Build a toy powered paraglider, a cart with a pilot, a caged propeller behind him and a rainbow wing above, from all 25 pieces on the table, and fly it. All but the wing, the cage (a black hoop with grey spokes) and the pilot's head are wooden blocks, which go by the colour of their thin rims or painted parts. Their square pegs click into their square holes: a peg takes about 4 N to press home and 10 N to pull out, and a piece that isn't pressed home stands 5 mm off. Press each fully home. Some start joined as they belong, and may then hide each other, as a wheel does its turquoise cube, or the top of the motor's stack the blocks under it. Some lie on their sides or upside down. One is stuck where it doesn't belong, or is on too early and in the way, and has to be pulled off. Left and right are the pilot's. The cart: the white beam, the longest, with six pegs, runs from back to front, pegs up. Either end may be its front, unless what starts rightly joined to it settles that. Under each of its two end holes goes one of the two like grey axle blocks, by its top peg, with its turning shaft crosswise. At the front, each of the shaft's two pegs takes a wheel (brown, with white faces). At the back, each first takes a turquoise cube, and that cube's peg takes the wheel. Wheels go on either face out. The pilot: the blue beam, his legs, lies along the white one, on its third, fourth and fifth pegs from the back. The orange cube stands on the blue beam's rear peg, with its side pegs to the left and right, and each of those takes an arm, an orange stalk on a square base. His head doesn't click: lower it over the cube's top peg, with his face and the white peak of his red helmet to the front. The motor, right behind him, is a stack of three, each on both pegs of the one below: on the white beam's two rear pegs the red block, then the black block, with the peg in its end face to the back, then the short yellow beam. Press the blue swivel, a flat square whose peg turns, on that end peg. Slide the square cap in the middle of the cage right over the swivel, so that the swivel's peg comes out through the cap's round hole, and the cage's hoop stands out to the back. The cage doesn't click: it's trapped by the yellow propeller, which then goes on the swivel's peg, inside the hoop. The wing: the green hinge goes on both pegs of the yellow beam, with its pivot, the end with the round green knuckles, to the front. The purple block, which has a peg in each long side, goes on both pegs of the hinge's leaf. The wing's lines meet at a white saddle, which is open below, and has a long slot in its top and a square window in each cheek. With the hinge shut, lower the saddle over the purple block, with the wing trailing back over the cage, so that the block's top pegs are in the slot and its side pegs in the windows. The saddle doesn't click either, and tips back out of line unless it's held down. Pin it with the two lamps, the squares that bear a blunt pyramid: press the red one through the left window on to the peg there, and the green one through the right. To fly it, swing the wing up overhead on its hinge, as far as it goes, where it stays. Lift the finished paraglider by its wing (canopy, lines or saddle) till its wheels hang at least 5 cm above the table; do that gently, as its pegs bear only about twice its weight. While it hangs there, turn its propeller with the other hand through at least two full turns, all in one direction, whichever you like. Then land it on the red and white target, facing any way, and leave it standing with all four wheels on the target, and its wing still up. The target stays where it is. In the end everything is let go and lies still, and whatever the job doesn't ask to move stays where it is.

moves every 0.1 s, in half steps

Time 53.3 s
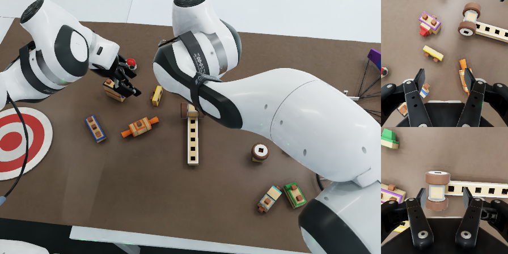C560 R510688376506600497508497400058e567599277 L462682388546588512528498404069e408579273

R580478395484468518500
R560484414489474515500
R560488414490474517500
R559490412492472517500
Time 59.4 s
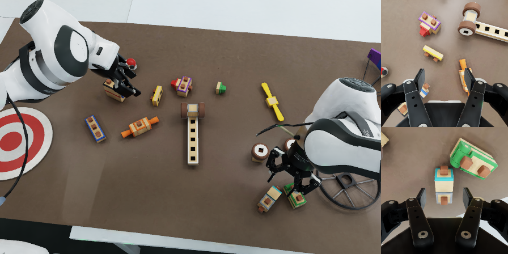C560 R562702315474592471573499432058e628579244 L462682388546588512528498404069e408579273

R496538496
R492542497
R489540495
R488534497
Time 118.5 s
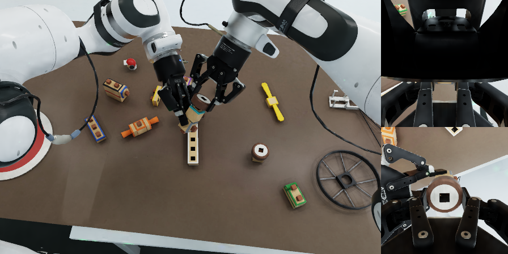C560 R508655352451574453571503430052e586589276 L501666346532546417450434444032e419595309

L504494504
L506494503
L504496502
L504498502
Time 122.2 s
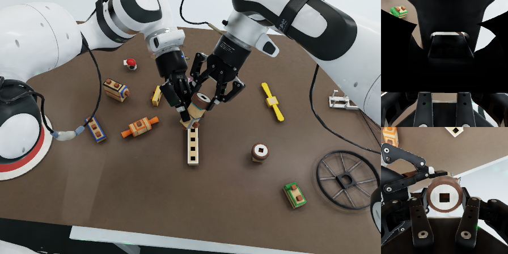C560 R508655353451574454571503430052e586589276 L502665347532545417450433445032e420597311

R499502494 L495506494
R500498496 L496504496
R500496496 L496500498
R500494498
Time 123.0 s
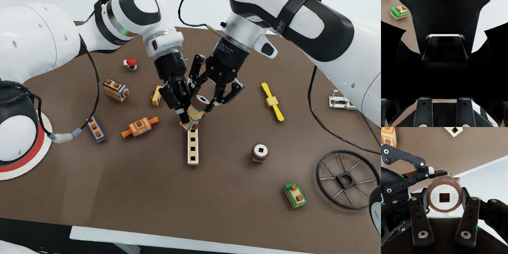C560 R507656353452574453572503430052e585589276 L502665347532546418449435443032e419596309

R502494500
R502494500
R502496500
R502496500
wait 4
R502498500500502502517
R502498500500502502517
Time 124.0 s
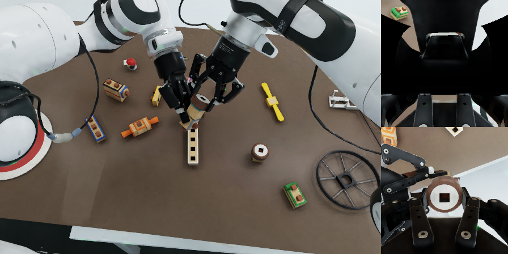C560 R508656353451574453572503430054e586589276 L502665347533546418449435443032e419595309

R502498500500502502517
R500500500500502500512
hold
R496506502 L504502496
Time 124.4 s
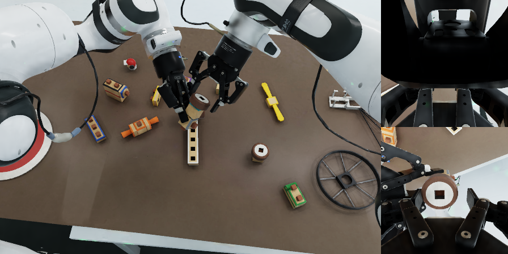C560 R508654352451574453572504430069e587588275 L501665347533546418450435443032e419595309

R496508504 L504502498
R494506505 L504502498
R494504505 L504502498
R494504505 L504502498
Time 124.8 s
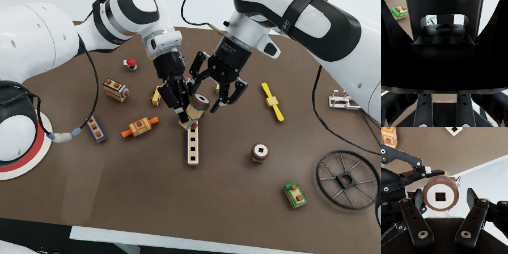C560 R508655352451574454571504430069e587588275 L501665347533546417450435444032e419595309

R494504503 L504504500
R507486513 L502504500
R521468524 L500504502
R544454536502496498500 L500504502
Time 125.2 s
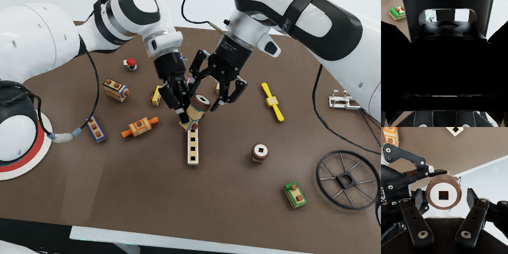C560 R509653353450574454571504430069e587588276 L501665346532546417449434444032e419596309

R567446544504492496500
R586472534507486493505
R597508522513478489505
R593534509515476486505
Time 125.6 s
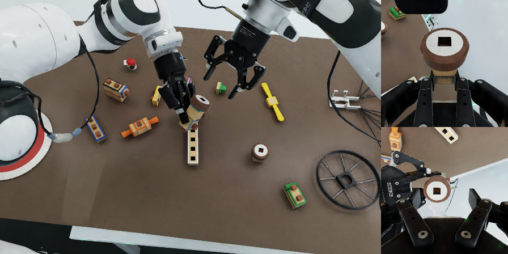C560 R519649358453576456574507433074e589588277 L501665346532545417449434444032e419596310

R588550493515474486505
R587560481513472487500
R588564475513472487500
R586566471515474488500
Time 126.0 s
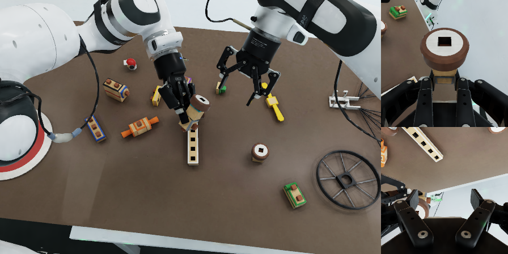C560 R530658358463581455582506443079e590588276 L501665346532546417449434444032e419596310

R581566468515474488500
R579564464515474490500
R574566460515474490500
R570568461515474488500
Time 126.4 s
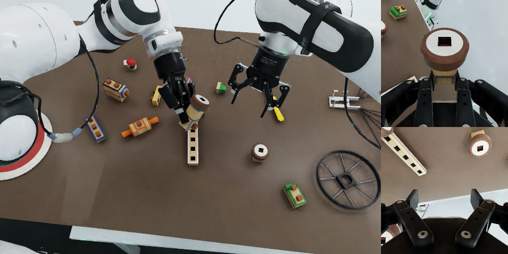C560 R540670355471585457588506454079e592586273 L501665347532546417449434444032e419596310

R568570461515474488500
R564572461515472488500
R562574462513472489500
R559572464513472489500
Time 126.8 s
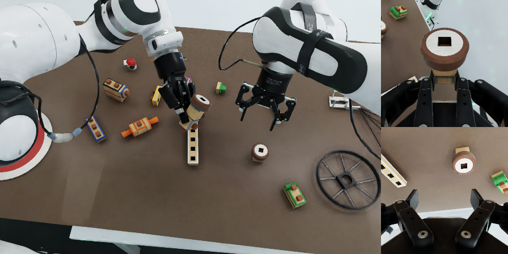C560 R547682350481589459594504465079e594584270 L501665347532546417449435444032e419596310

R545548471509480493500
R538540474509482493500
R532534479509482493500
R530532481509482493500
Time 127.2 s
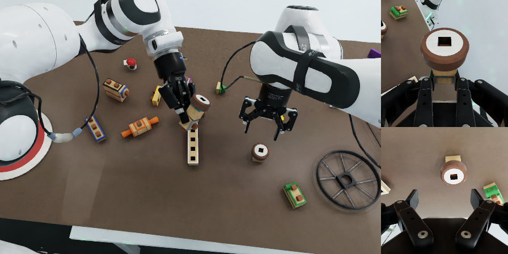C560 R551691347486591460596502472079e594584269 L501665347532546417449435444032e419596310

R526528483507484493500
R525522485505486493500
R521510490506490495500
R519508494506492495500
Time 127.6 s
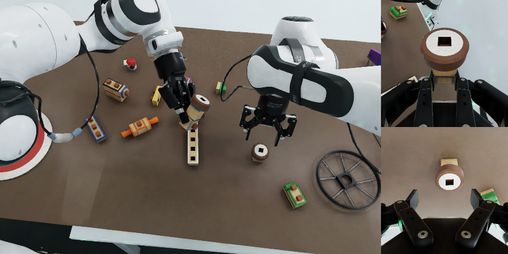C560 R552696345489591461597501476079e594584269 L501665347532546417449435444032e419596310

R518506496504494498500
R516508494504494498500
R516508494504494498500
R514510495504494496500
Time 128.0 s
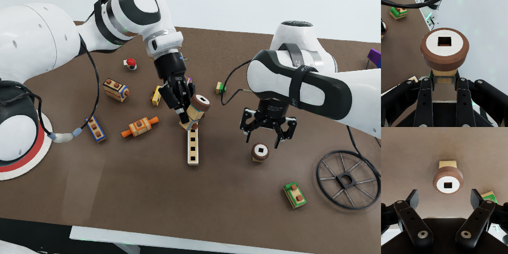C560 R553698345489592461597501477079e594584269 L501665347532546417449435444032e419596310

R512508497504494496500
R512502499504494498500
R512498501504494498500
R514494503504496498500
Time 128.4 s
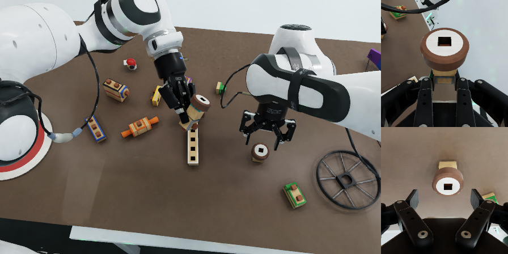C560 R553700344490592462597502477079e594584269 L501665347532546417449435444032e419596310

R512494503504496496500
R512492503
R512492501
R508492501
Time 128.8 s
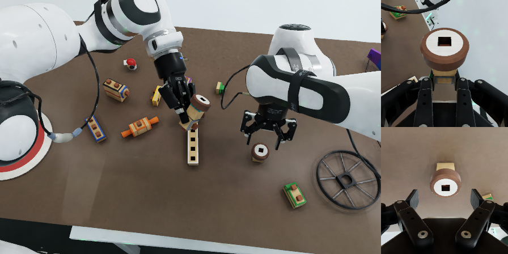C560 R554700344491592462598500479079e594584268 L501665347532546417449435444032e419596310

R506492499
R504496500
hold
hold
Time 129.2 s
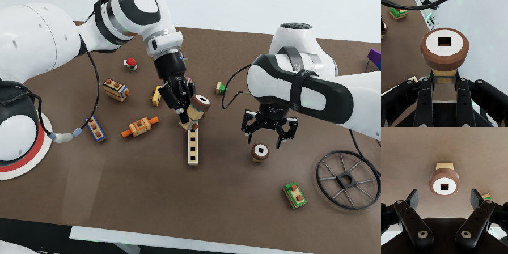C560 R554698345492593463598500480079e594583268 L501665347532546417449435444032e419596310

hold
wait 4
R498512498
R498524496
R497534494
